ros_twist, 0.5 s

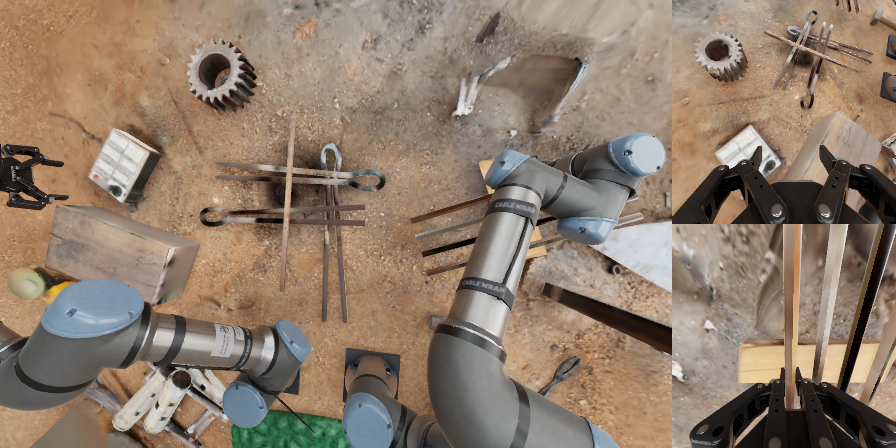R 580 -505 72, -8 20 -98, -93 -36 0, 18. L 519 628 311, 1 -35 -94, -93 -36 12, 87. Camera 464 -166 956, -1 16 -99, 6 -98 -16

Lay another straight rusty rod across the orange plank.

right_twist: {linear: {x: 0.000, y: 0.000, z: -0.021}, angular: {x: 0.00, y: 0.00, z: 0.00}}
right_gripper: {position: 0.000}
left_twist: {linear: {x: 0.000, y: 0.000, z: 0.000}, angular: {x: 0.00, y: 0.00, z: 0.00}}
left_gripper: {position: 0.087}
